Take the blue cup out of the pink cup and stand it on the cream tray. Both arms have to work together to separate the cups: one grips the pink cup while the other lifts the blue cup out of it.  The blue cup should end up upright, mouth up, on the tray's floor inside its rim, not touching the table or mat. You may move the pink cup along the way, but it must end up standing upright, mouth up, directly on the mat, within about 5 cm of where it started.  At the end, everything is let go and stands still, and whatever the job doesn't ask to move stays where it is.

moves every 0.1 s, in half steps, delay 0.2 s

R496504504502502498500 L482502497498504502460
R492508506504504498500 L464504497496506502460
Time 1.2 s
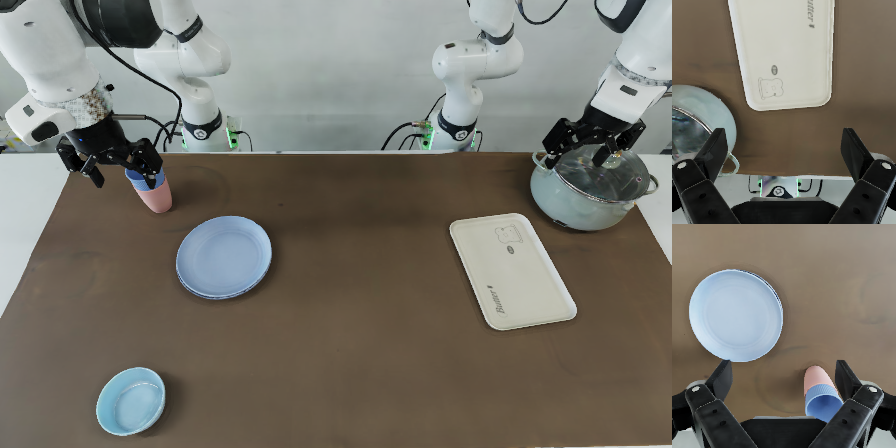C554 R411646372501600504400501499088e402586490 L612641384499600504400499491088e604586501

R486514511508506496500 L436506494494512504460
R479518517512510494500 L412510495492516506470
R477520521514512493500 L400510496490518508485
R479520523514512489500 L396510500490518508494
R483520521514514489500 L398508506488518508500
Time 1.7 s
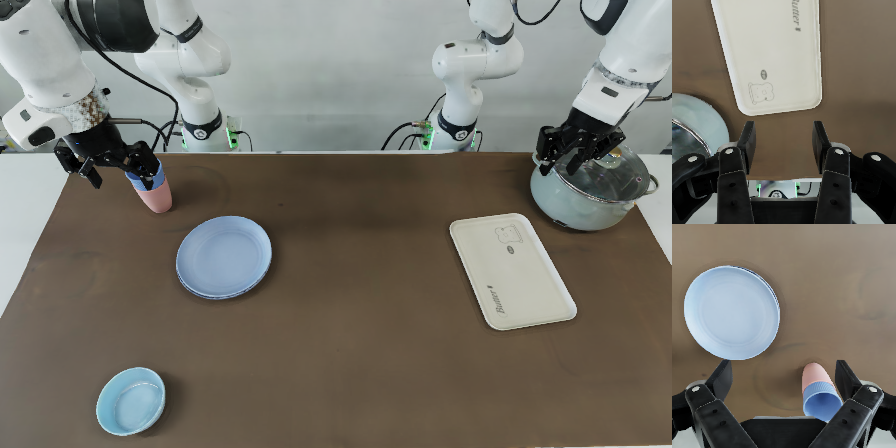C554 R409648373501600507400501501088e402586489 L604642382498600502400498497045e603586501

R485520521514514489500 L400506510488518508500
R487520522514514489500 L401504514488518508500
R487520522514514489500 L401504516488518508500
R487518524514514489500 L403504516488518508500
R485518523514514489500 L403504516488518508500
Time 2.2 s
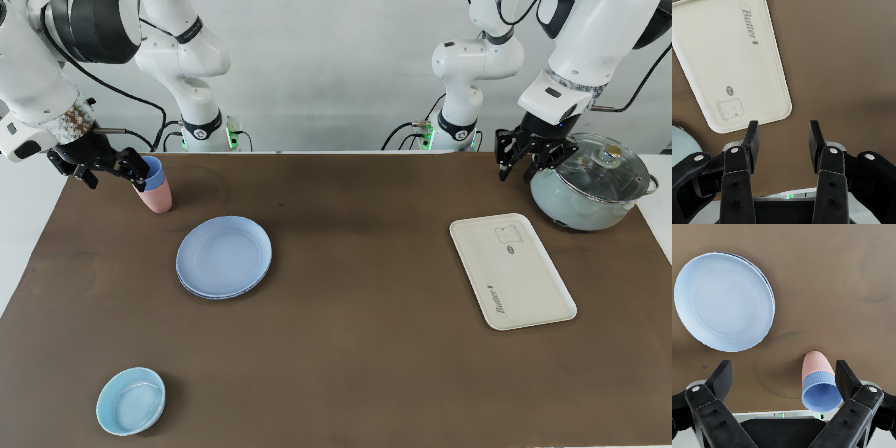C554 R404652376505599515400504508088e400587487 L584645380494600497401494508042e601585502

R487518524514514489500 L403506516488518508500
R487518522514514489500 L403506516488520508500
R487518522516514489500 L403506518488520508500
R487518522516514489500 L405504519488520508500
R487518520514514489500 L405504521488520508500
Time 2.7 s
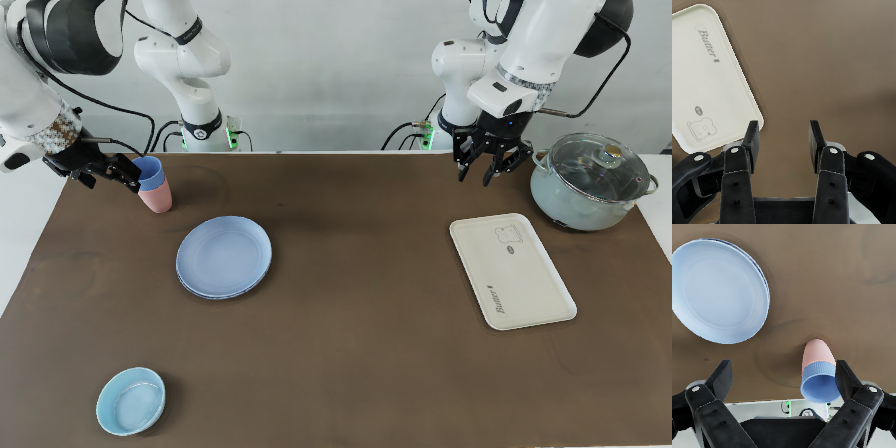C554 R400656380511597522401508514088e399587485 L566647380490599491402492520042e599585504

R487516518514514489500 L407502521488520508500
R487514520514516489500 L407504523488520508500
R487514520514516489500 L407504523490520508500
R487514520514516489500 L405504523490520508500
R487514518514514489500 L405504521490520508500
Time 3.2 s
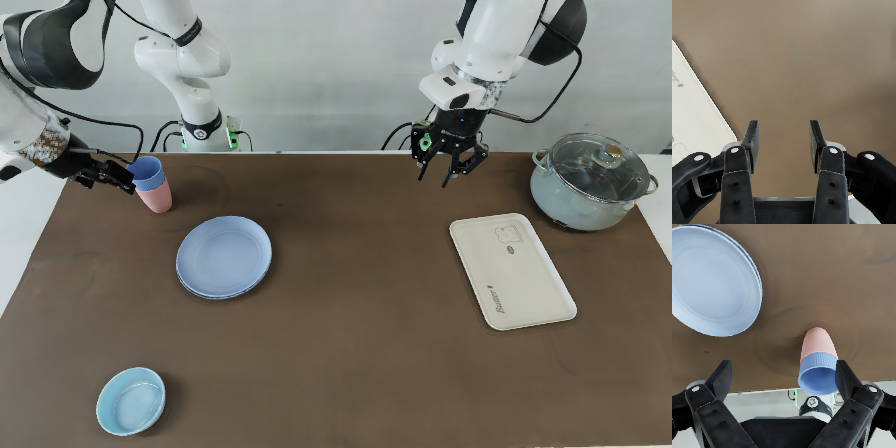C554 R396660383516594530403510521088e398588482 L547649381485598487406490531042e597585505

R487516518514514489500 L405506521488520508500
R487516518514514489500 L403508518490520510500
R487514518514514489500 L403510518490520510500
R487514518514514489500 L401510516490522510500
R487514516514516489500 L401510514490522508500
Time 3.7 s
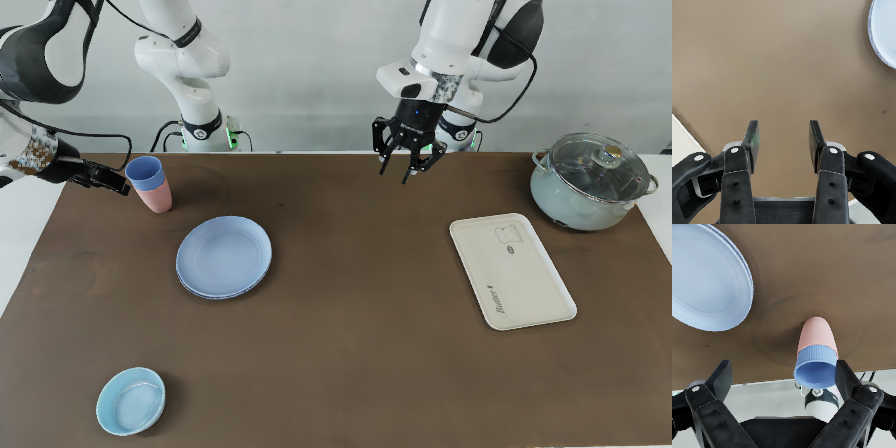C554 R392664387523590536405512529088e396589479 L529650385480596482410489542042e595585506

R487514516514516489500 L399512514492522508500
R487514516516516489500 L397512514492520508500
R487512516516514489500 L397512514492520508500
R487512514514514489500 L397512514490520508500
R488512512514514489500 L399510514490522508500
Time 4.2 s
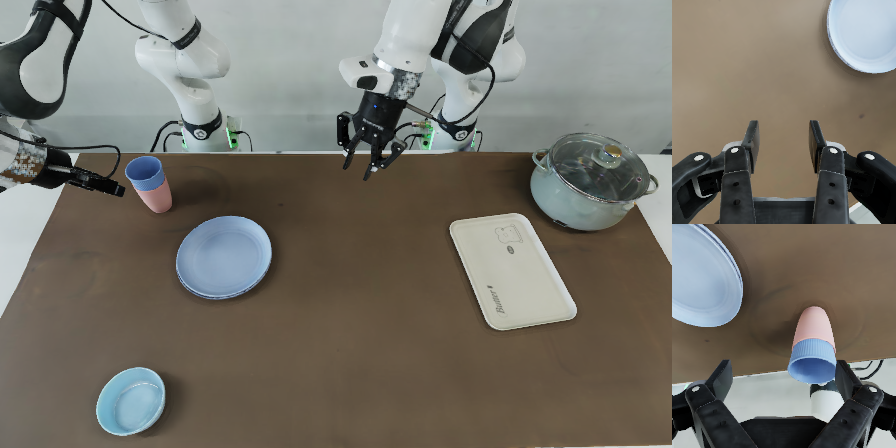C554 R387668391529586542408514536088e394591477 L511652389474594480416489553042e593586505

R486510511514514489500 L399510512490522508500
R486510511514514489500 L401510512490522506500
R486510509514516489500 L401508512490520506500
R486510509514516491500 L399506512488522506500
R486510509514514491500 L399506512488522506500
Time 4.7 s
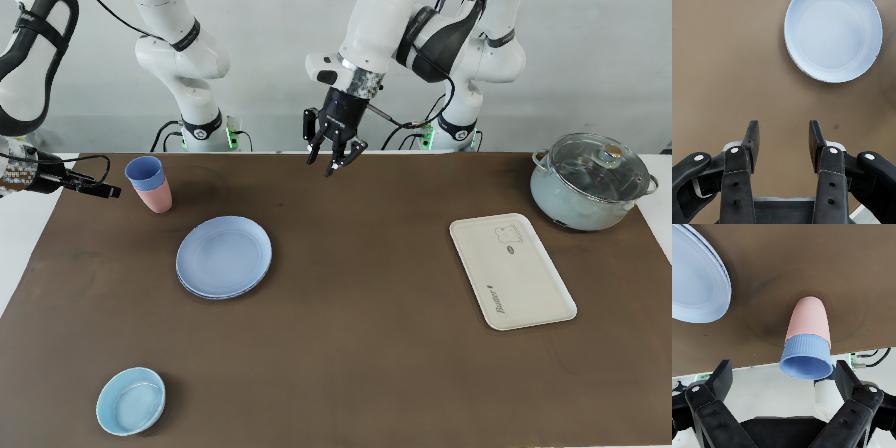C554 R383672395536581547411514543088e392592473 L493654393467592478423487563042e591587502

R488510508514514491500 L397506512488522506500
R488510508514514489500 L397506514488520504500
R488512508514516489500 L397506514488520504500
R488512508514516489500 L395506514488520506500
R488512508516516491500 L395506516490518508500
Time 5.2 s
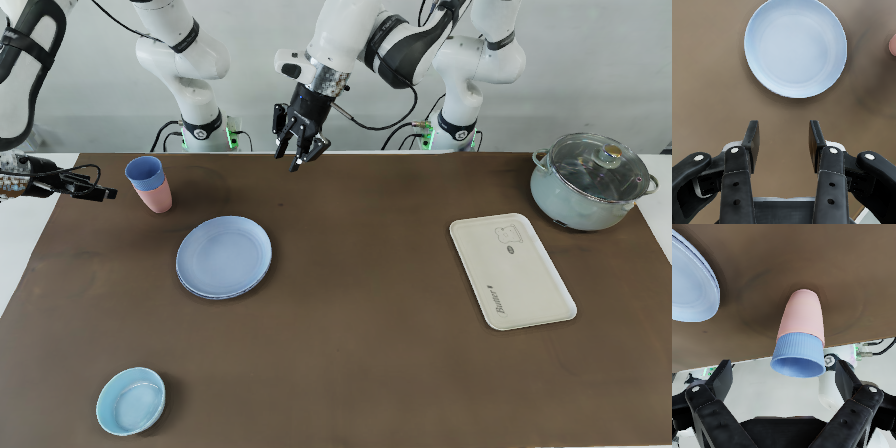C554 R380676398542575551415514550088e390594470 L475656399461589477432489573042e587588497

R488512508516514491500 L395506516490518508500
R490512508514514491500 L395506518490518506500
R490514506514514489500 L395504520490516506500
R490514506514514489500 L393504522490516508500
R490516508514516489500 L393504524490516508500
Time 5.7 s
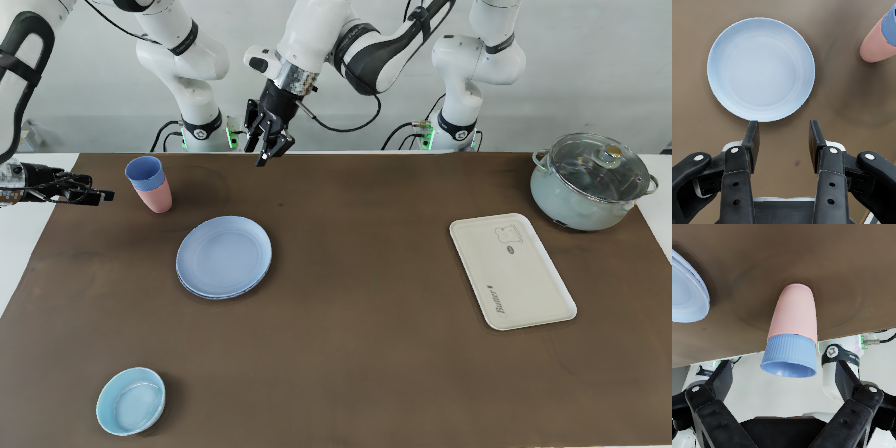C554 R376681401549569554419513557088e387596467 L458658404455586477442492581042e583591491

R492516508514516491500 L393506524490516508500
R494516508514516491500 L395506526490516508500
R496516508514514491500 L393504526490516508500
R498518508514514491500 L395504526492516508500
R498518510516514491500 L395504526492516510500
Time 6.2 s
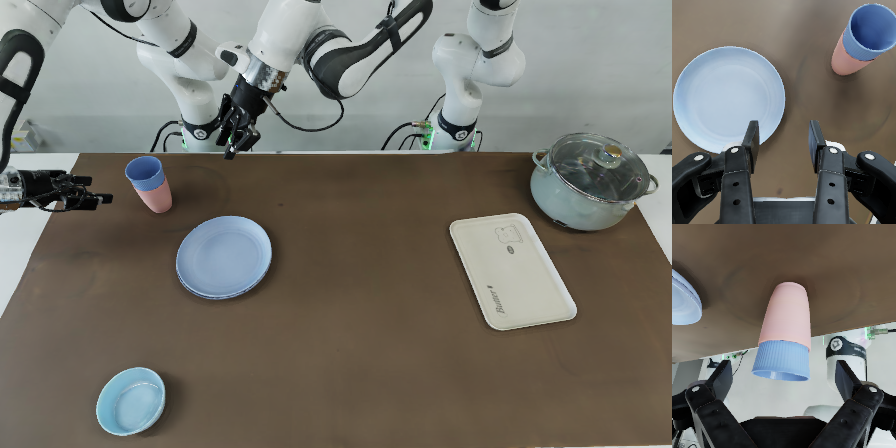C554 R374686405555562556423511563088e385599464 L441660411450583477453496588042e577595485

R500520510516516489500 L395506526490516510500
R502520510516516489500 L393508526490516510500
R504522510514516489500 L393510528490516508500
R504522510514516491500 L395510528490514508500
R508522510514516491500 L395512526490514508500
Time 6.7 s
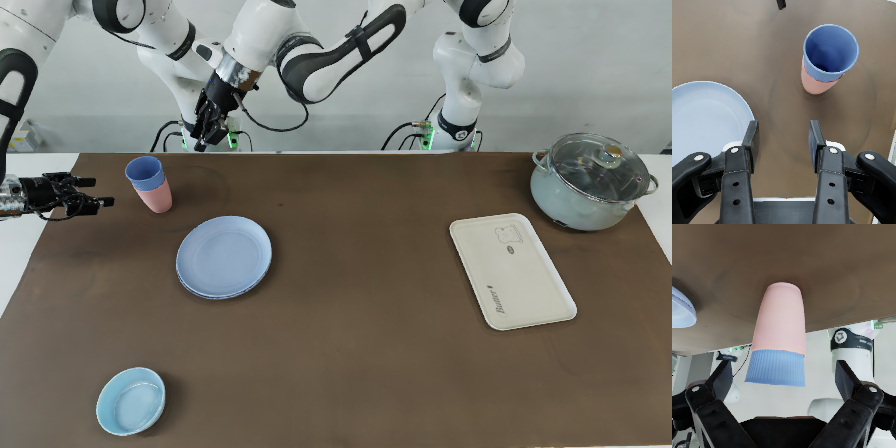C554 R372691408561554557428509569088e382602460 L424662419444580479464499593042e569601481

R512520512514516491500 L395516526490514510500
R514522513514516489500 L397520524490514510500
R515522515514516489500 L397524524488516510500
R514514511512514490500 L422516511490510508500
R516512509512512492500 L428518507490510508500
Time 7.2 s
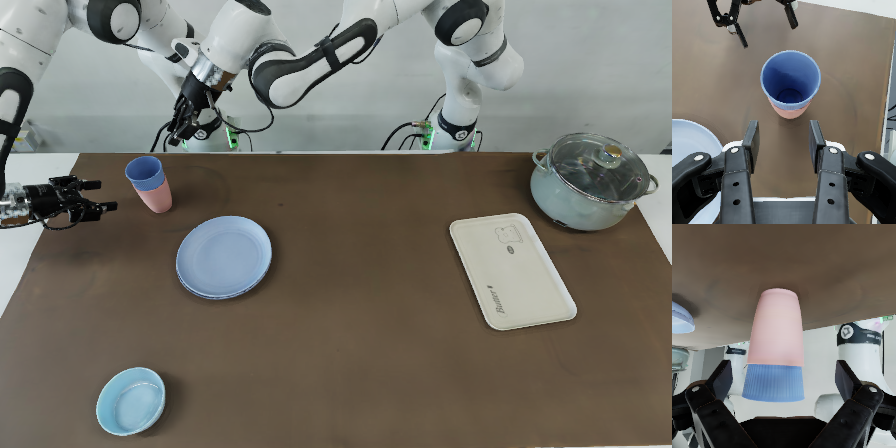C554 R372696410567547557433506574088e380605457 L408666427439577482474502596042e560608478

R516508507510512492500 L436516504490510506500
R518506505510512492500 L438516504488512506500
R516502505506510494500 L450510500490510506500
R514502505506510494500 L456512498490508506500
R514502503506510494500 L462512495492508506500
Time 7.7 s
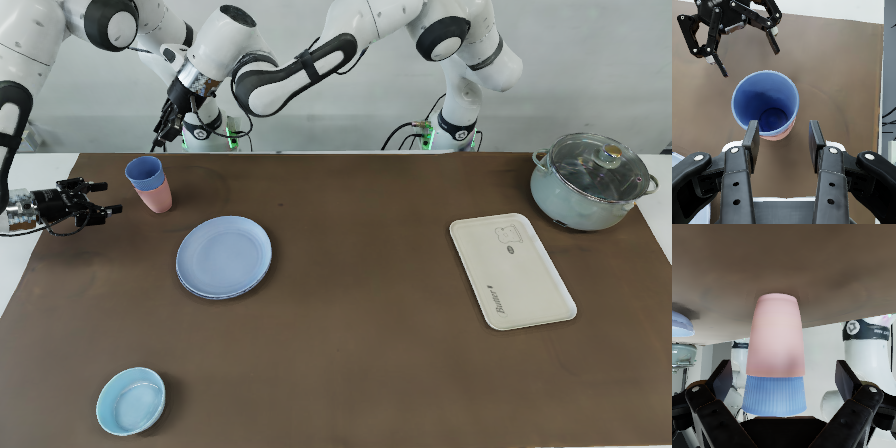C554 R373700412570542557436503577088e378608455 L398671432436575483480505598042e552616476

R514500503506510494500 L466512493490506504500
R512500502506510494500 L468510493492506504500
R512500502506510494500 L468510493492506504500
R512500502504510494500 L468508495492506504500
R512500500504510494500 L470508495492506504500
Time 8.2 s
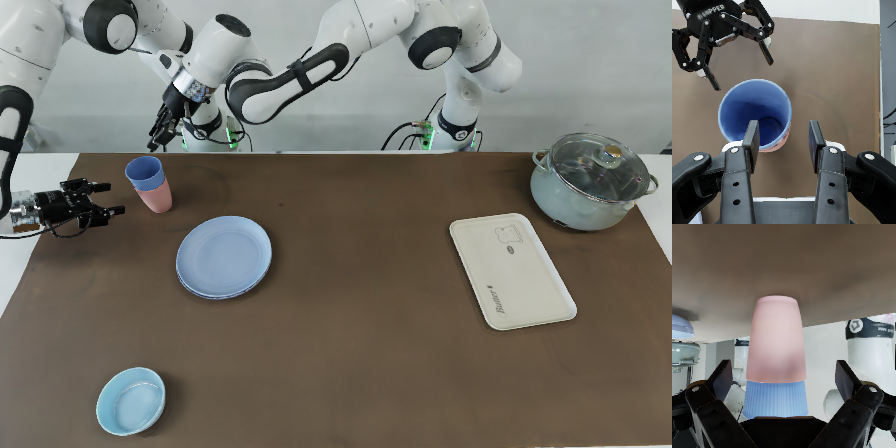C554 R374702412572540557437502578088e378609454 L394675433435574484483506598042e549620475

R512498500504510494500 L470508495492506504500
R512498500504508496500 L474502493492504504500
R510496500504508496500 L478498491492504504500
R510494498502506496500 L482494491492502504500
R510494498502506496500 L484492491492502504500
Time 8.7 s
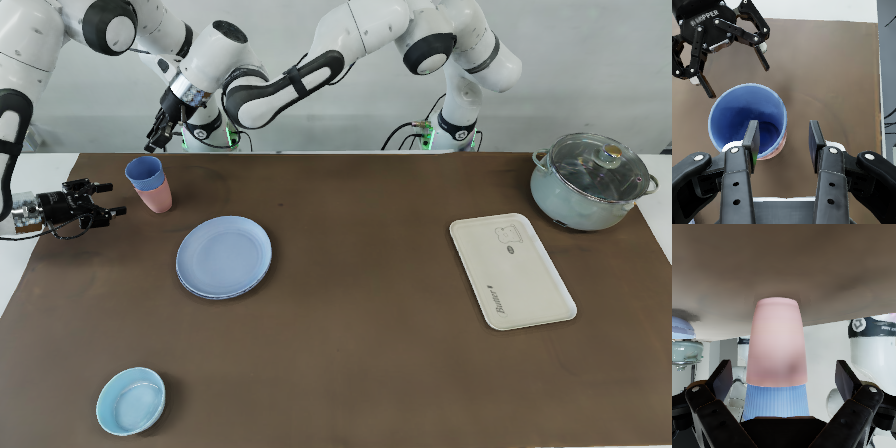C554 R375703413573538556439501579088e377609454 L391678433434574485485507599042e547623475

R510494498502506496500 L486492491492502504500
R508494500502506496500 L486494491494502504500
R504496500 L488496494
L492498496
L494500496
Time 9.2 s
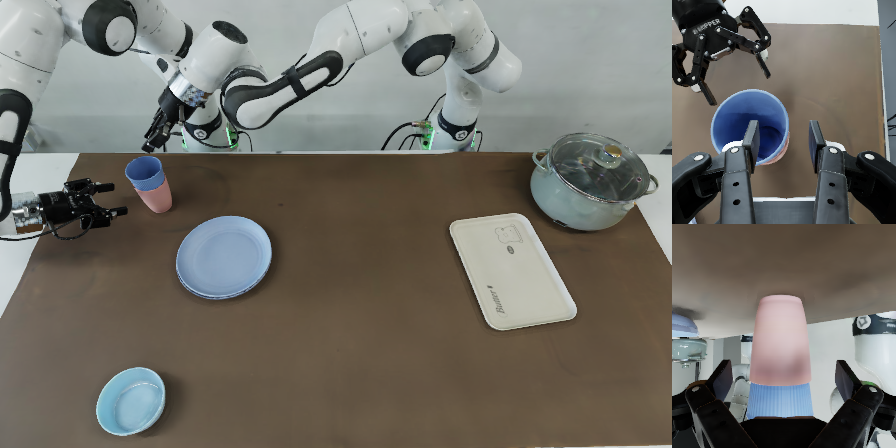C554 R376702413575537555440501580088e377609454 L390677433433572484486509599042e547624475

hold
hold
hold
hold
hold
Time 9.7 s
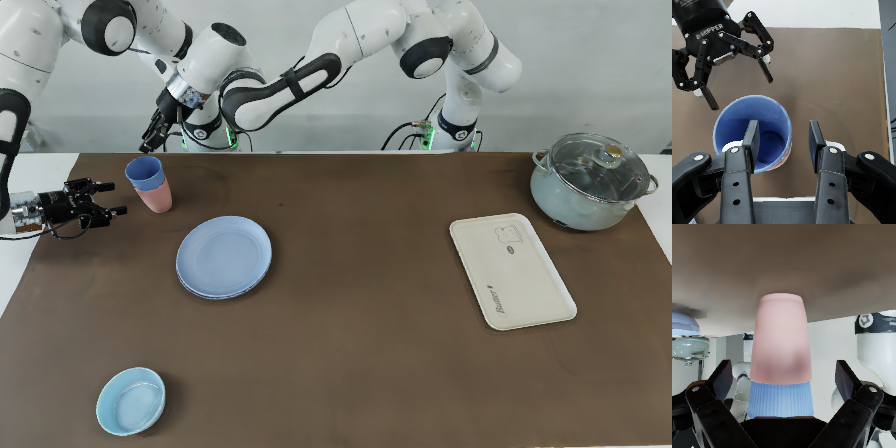C554 R376702413576536554441502581088e377609454 L389677432432572484486509599042e546625475

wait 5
R514506509 L498512500
R527512519 L492526498
R547522532 L484544495
R557526538 L478554493
R549522534 L478546491
R545516532494500504500 L476540491
R539510527494500504500 L478532491
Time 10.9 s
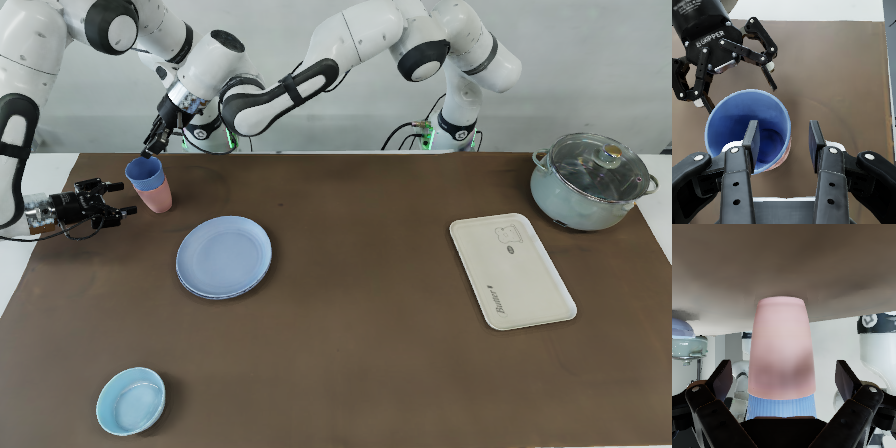C554 R381705416576534556441500581088e379608454 L388682432433572484487509599042e544627475

R535508525492502504500 L480526491
R531508523492502504500 L482520491
R525508521492502504500 L484516493
R523508517494500504500 L486514493
R521508515494500504500 L486514493
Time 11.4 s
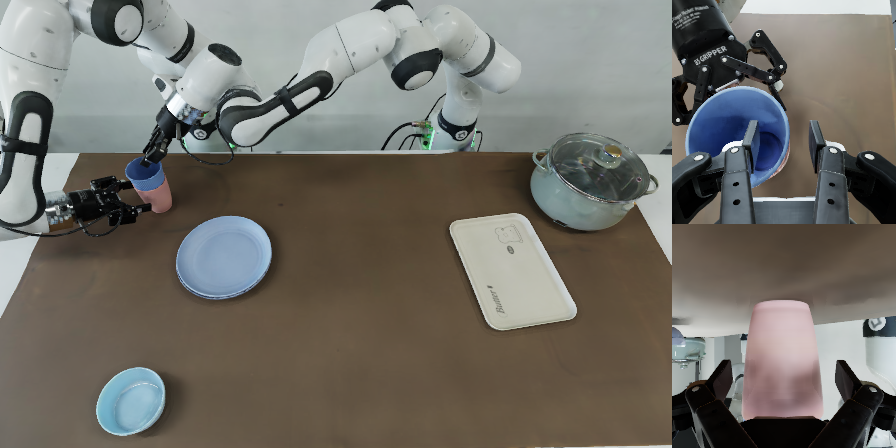C554 R387708420576534556441500581088e381606456 L385688432433572484487509599042e541632474

R522508513492500504500 L488514492
R522508513492500504500 L488516492
R518506511492500504500 L490512492
R512502508492500502500 L490508494
R508500504492500502500 L492504496
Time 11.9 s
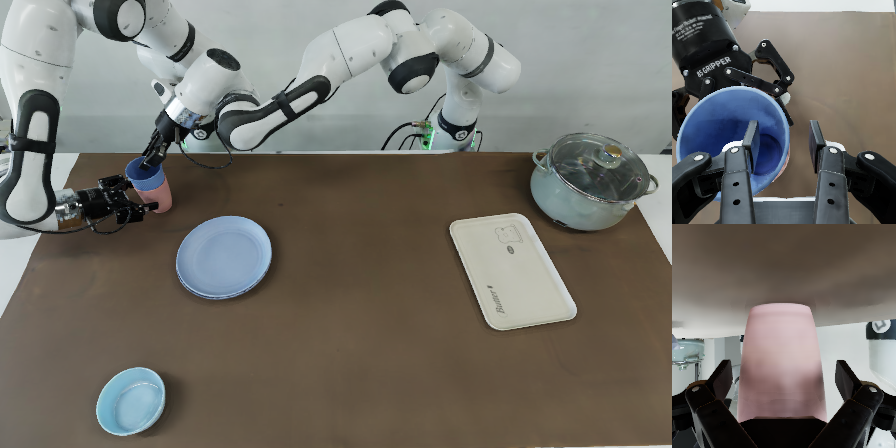C554 R390709423576534556441499581088e382604458 L384691431433572484487509599042e540635474

R506500502492500502500 L494500496
R504500502492500504500 L494500496
R504502502492500504500 L494500494
R504500502494500502500 L496502496
R504498504 L496502498
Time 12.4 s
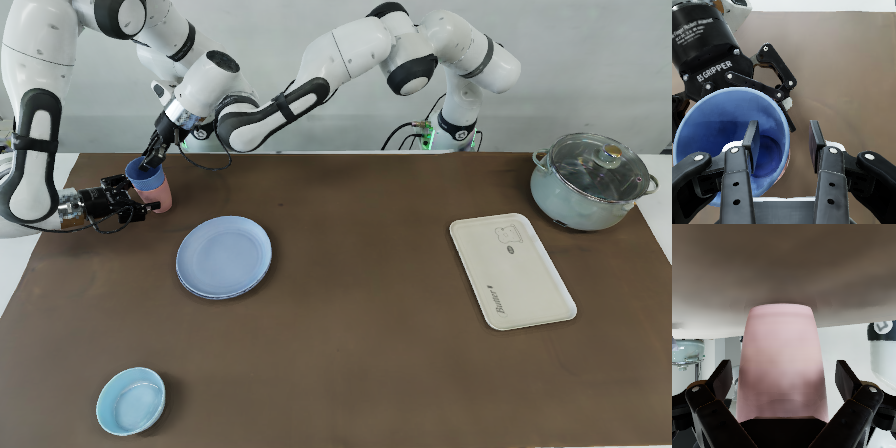C554 R391709423576534555441500581088e383604458 L384691431433572484487509599042e540636474

hold
hold
R498502500
R496504500
R496502498
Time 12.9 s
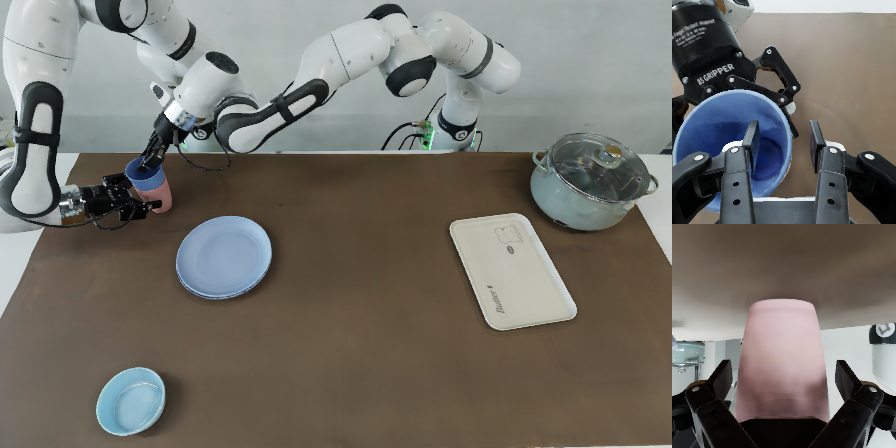C554 R391709424576536554441501581088e383602460 L383692431432572484486509599042e539637474

R496502498
R496502498500498500460 L502500500500500498460
R496502498500498500460 L502500500500500500460
R496502498500498500460 L502500500500500500460
R496502500500500500460 L502500500500500498475
R496502500502498500460 L504502498500500498490
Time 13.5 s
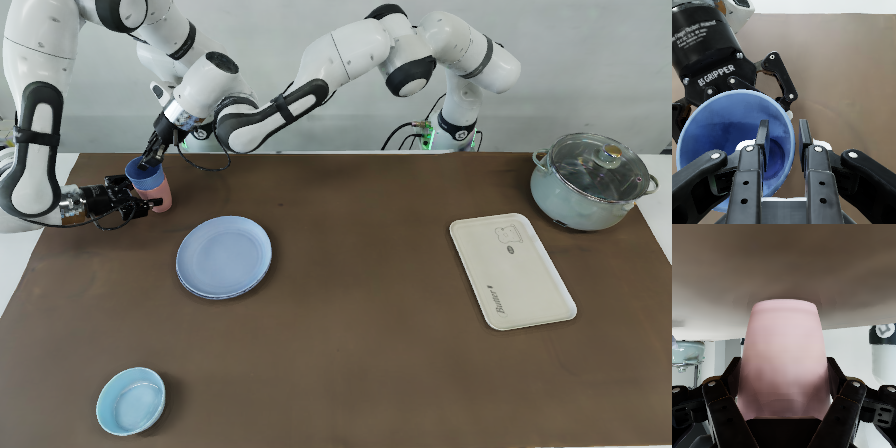C554 R391709424576536554441502581073e383602460 L383692431432572484486509599018e539637475

R496502500502500500460 L504502494500498498490
R496502500 L504502496500500498490
R496502500 L504502498
R496502500 L504502498
R496502500 L504502498
R496502500 L504502498
R496502500 L504498498
R496502500 L504496498
R496502500 L504490498
R496502500 L502484498
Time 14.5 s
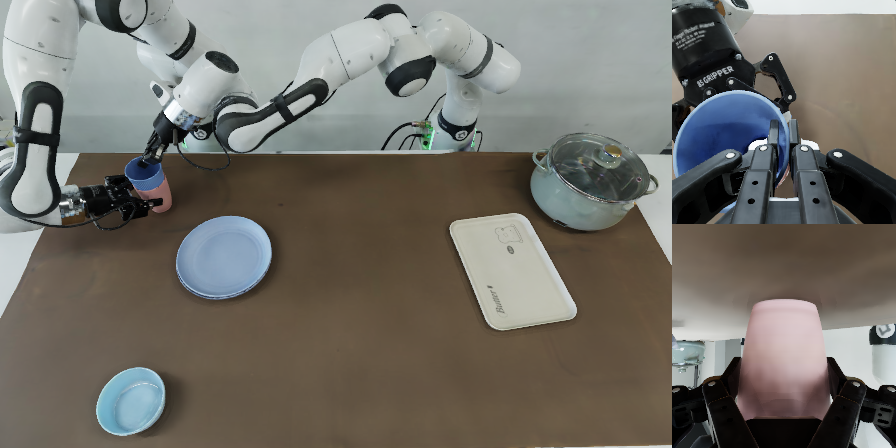C554 R391709424576536554441502581073e383602460 L383691431432572484487510599010e539637475

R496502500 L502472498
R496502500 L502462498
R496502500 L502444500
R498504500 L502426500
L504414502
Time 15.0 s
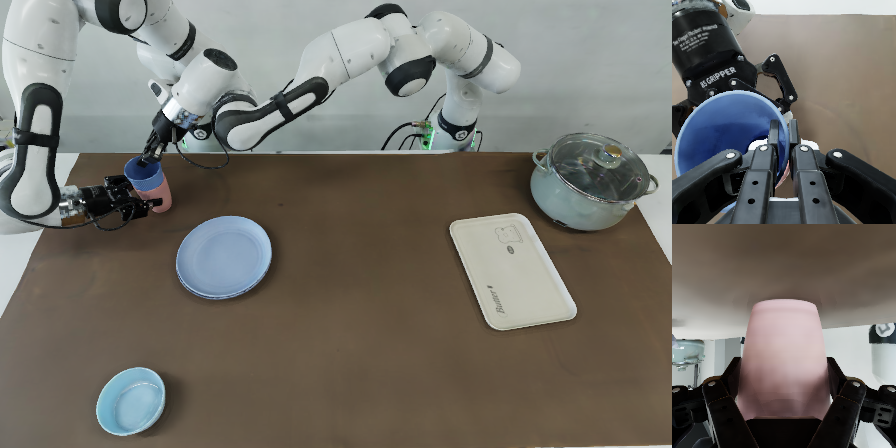C554 R391709424576536554441502581073e383602460 L383690430433572484486510599010e539637475

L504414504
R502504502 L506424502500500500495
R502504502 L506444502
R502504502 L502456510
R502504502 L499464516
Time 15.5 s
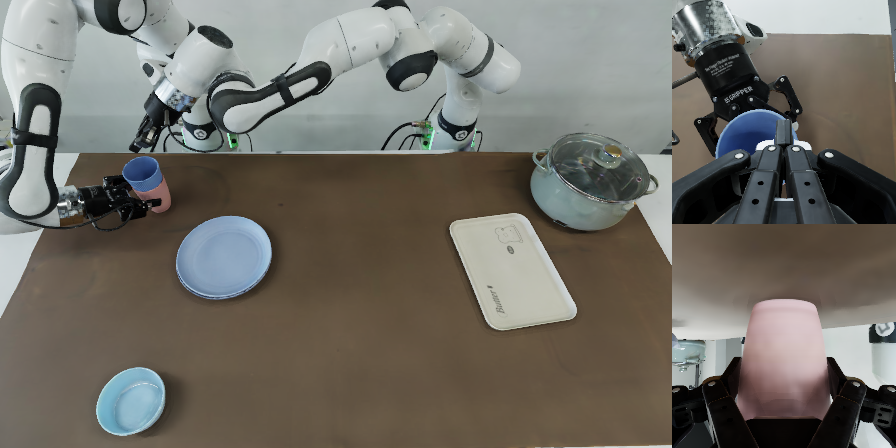C554 R391709423576536554442501581073e383602460 L383677429433572482486511598000e540634476

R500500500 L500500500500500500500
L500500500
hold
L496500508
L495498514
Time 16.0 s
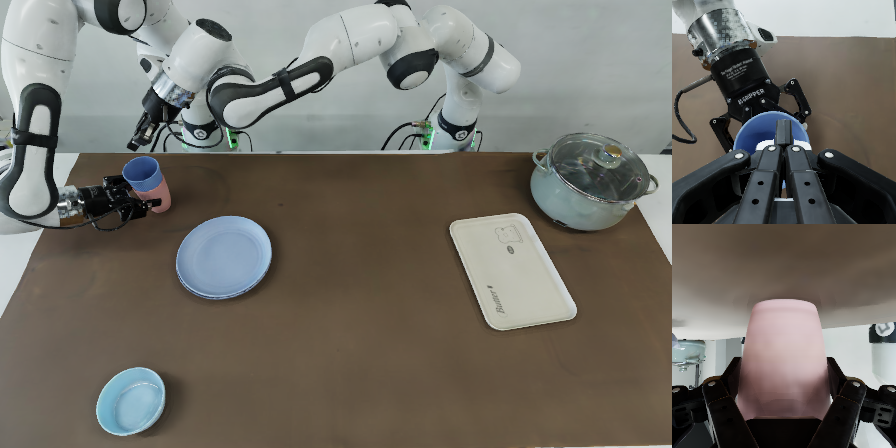C554 R391709423576536554442501581073e383602460 L384674426434572480485513598000e540633476

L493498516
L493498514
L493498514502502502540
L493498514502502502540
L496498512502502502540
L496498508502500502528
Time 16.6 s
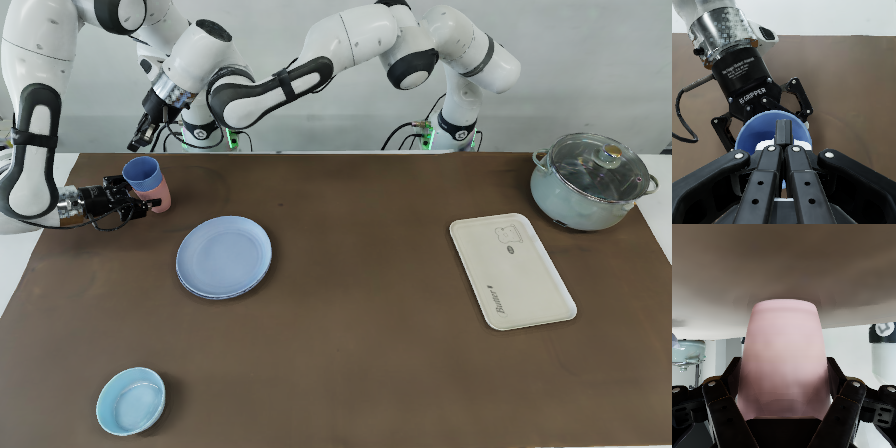C554 R391709423576536554442501581073e383602460 L384674426434572480485513598007e540633476

L498498504502500502516
hold
hold
hold
hold
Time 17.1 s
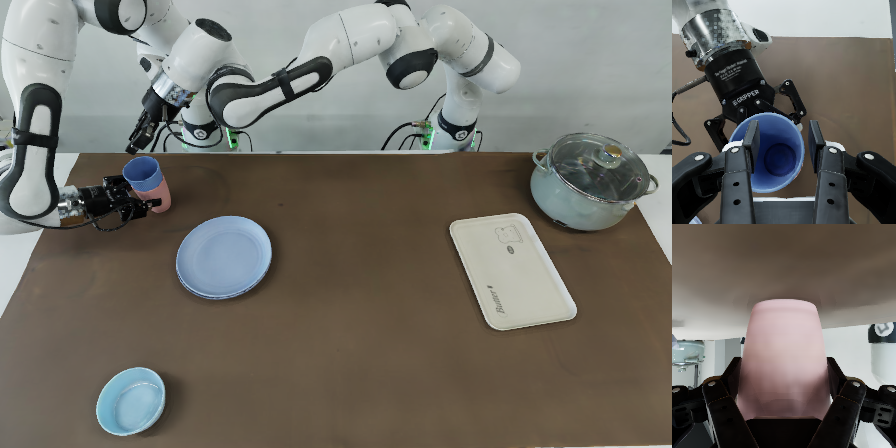C554 R391709423576536555441501581073e383602460 L383674428433572481485512598042e540633476

hold
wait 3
L500514508
L495528514502502500500
L493546520504504500500
L491554522506504502500
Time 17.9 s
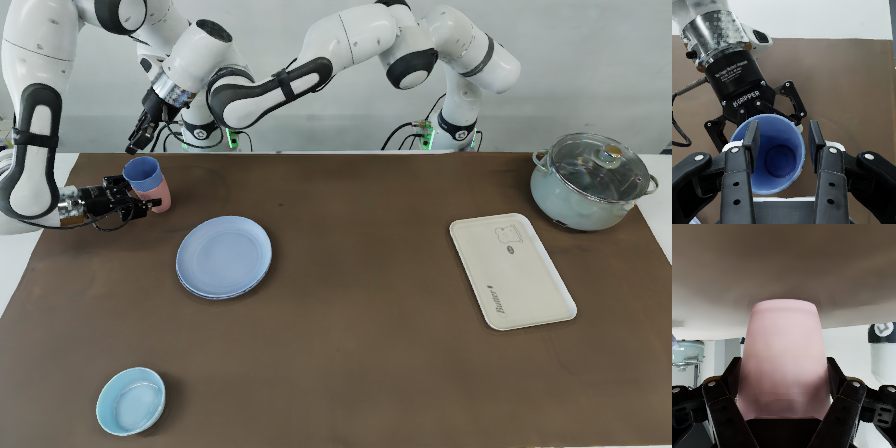C554 R391709423576536555441501581073e383602460 L383675428433572481485512598042e540633476

L489546516506502502500
L492544508
L494538502
L494532500
L494528500
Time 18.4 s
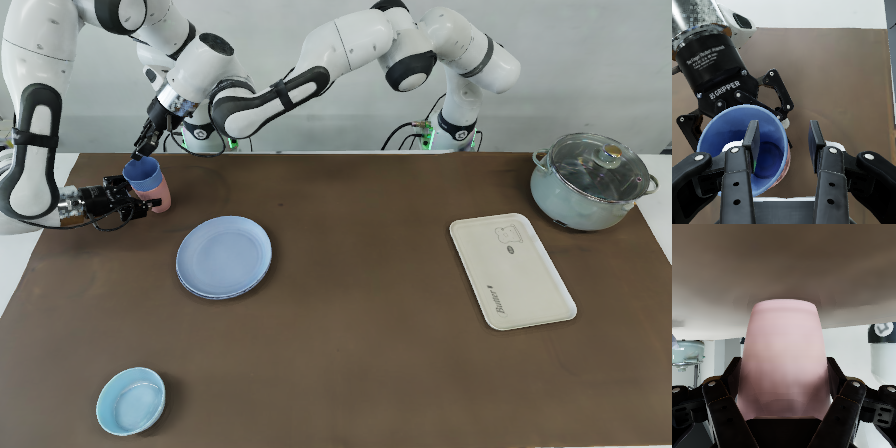C554 R391709423576536555441501581073e383602460 L382683431433572484487509599042e539635476

L496524500
L496522500
L496522500
L494522500
L494520500
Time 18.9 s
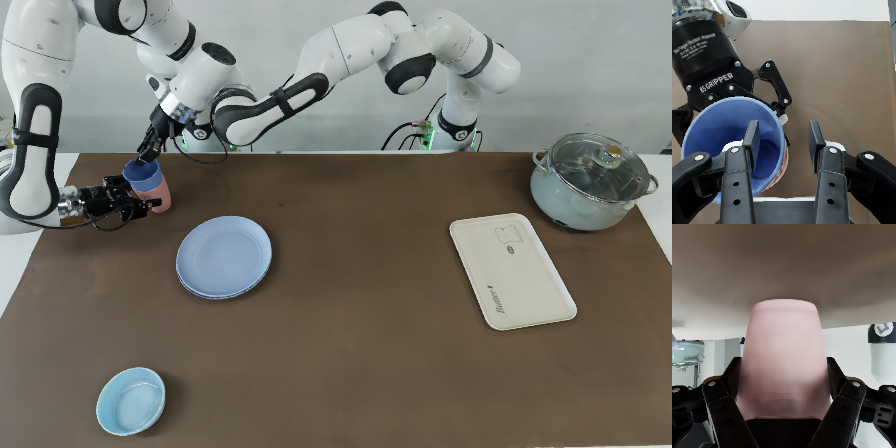C554 R391709423576536555441501581073e383602460 L382688432433572485487509599042e539636476

L494516500
L494510500
L494506500
L494502500
L494502500
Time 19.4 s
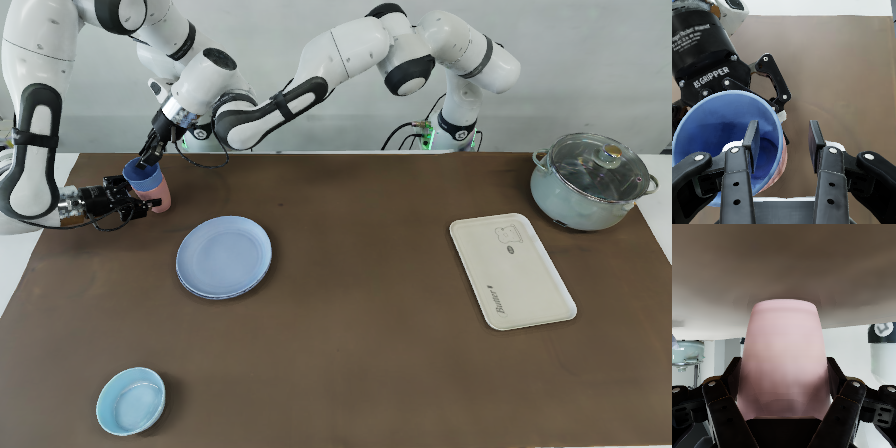C554 R391709423576536555441501581073e383602460 L382690432433572485487509599042e539637475

L494502498
L496502498
L496500498
L496498496
L496498496
L496498498
hold
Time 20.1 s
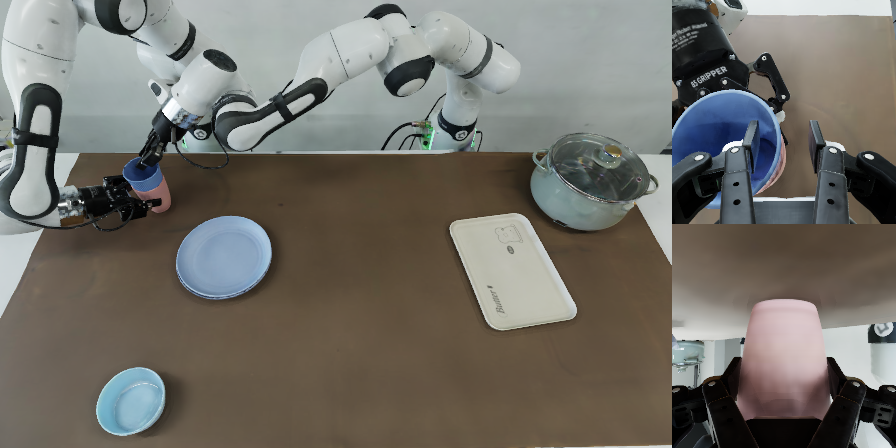C554 R391709423576536555441501581073e383602460 L382691432432572485487509599042e538638475

hold
hold
hold
hold
hold
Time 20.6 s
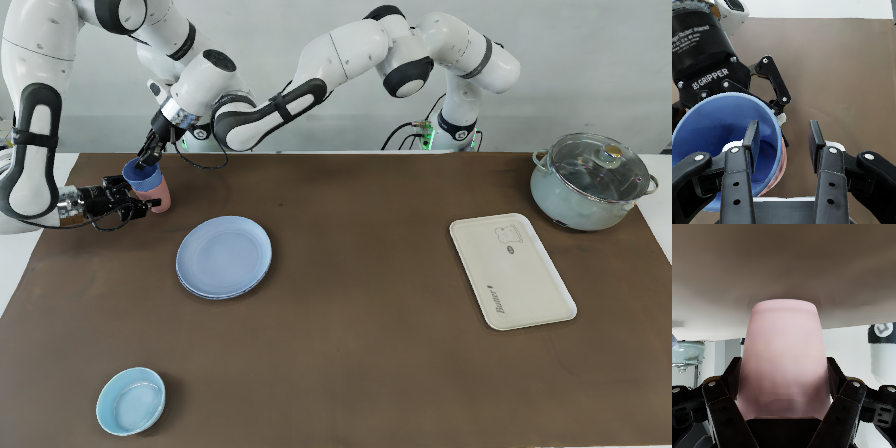C554 R391709423576536554441501581073e383602460 L381691432432572485487509599042e538638475

L502500500500500500460
L502500500500500500460
L502500500500500500460
L502500500500500500475
L502500502500502500490
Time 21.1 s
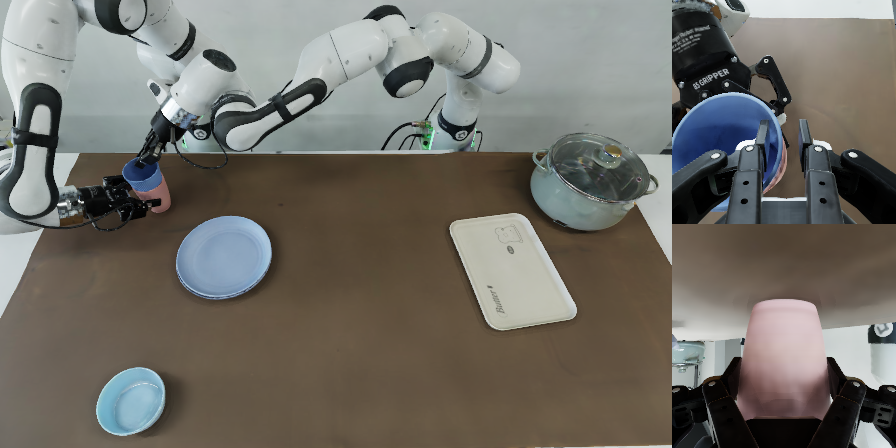C554 R391709423576536554441501581073e383602460 L381691431432572484486509599018e538638475

L502500504500502500491
L502500504500502500491
L502500504500502500491
L502500504
L502500504
L502500504
hold
L502498504
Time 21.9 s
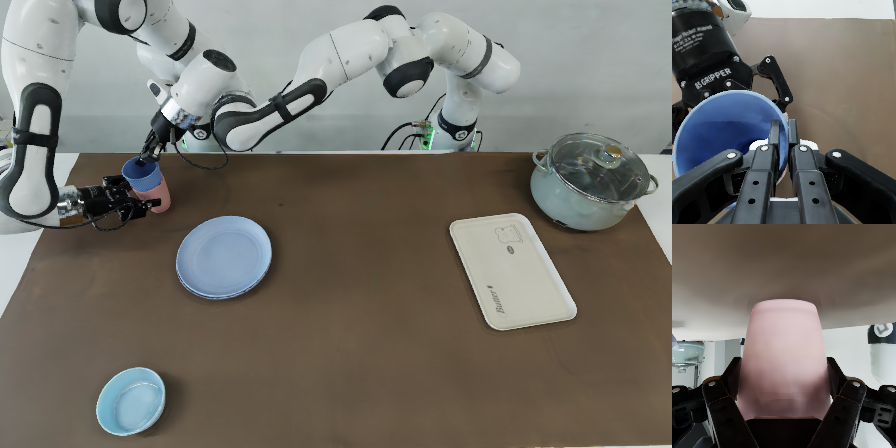C554 R391709423576536554441501581073e383602460 L381691431432572484486509599009e538638475

L500496504
L500494504
L500490504
L500486504
L500482504
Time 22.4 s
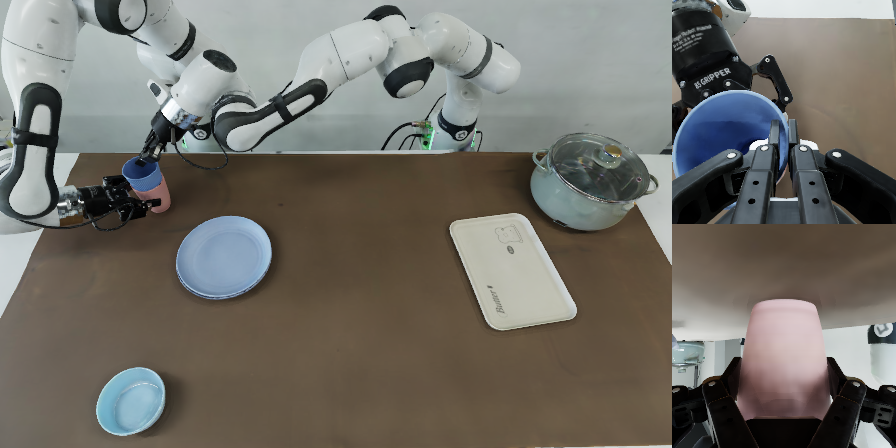C554 R391709423576536554441501581073e383602460 L381691431432572485487509599009e538638475

L500478506
L500474506
L500468506
L500464508
L500460508
L500460508
L502468506
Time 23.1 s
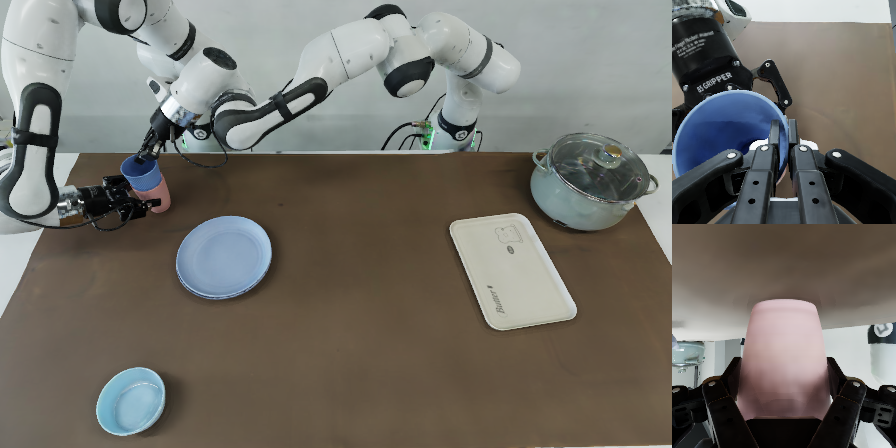C554 R391709423576536554441501581073e383602460 L381688431431571485487509599009e538638475

L502476504
L502482502
L502486502
L502488502
L502488502
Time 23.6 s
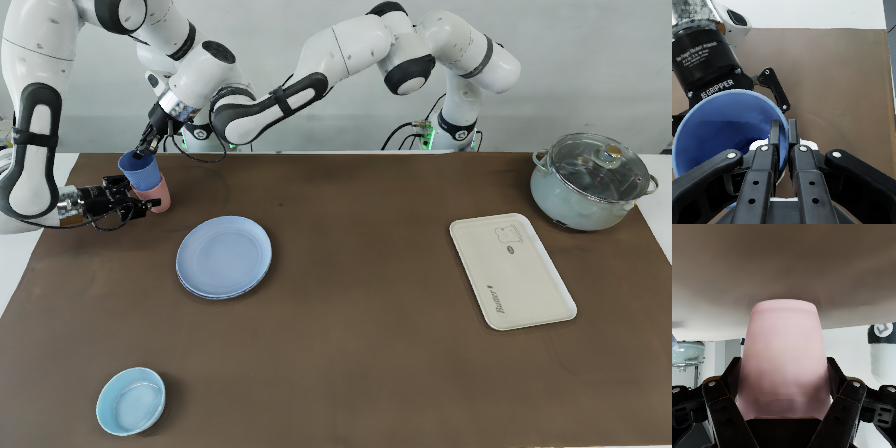C554 R391709423576536554441501581073e383602460 L381685432431571485487509599009e539636476

L502488502
L502490500
L500494500
hold
L500504496
L500504496
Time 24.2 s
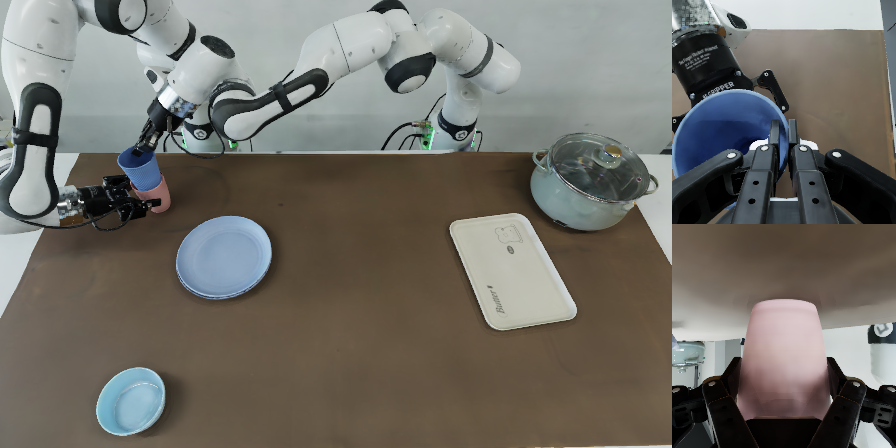C554 R391709423576536554441501581073e383602460 L381683433432572485487509599009e539635476

L500504496
L498504496
L498504498
L498504498
hold
